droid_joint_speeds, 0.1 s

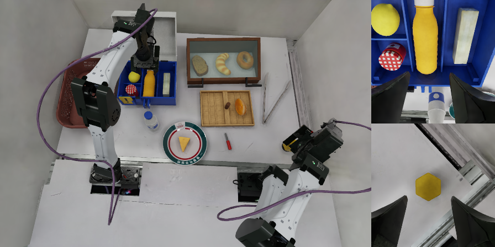R joints -39 31 24 -36 3 4, 149 -435 107, 51 -50 -70, -70 -72 0, 66. L joints -15 122 117 -69 -3 -15, 431 198 150, 27 1 -96, 3 -100 0, 56. Camera -26 25 839, 31 0 -95, 5 -100 2

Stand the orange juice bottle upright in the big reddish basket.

[0.00, 0.00, 0.00, 0.00, 0.00, 0.00, 0.23, 0.03, 0.05, -0.03, -0.01, 0.01, 0.01, 0.34]
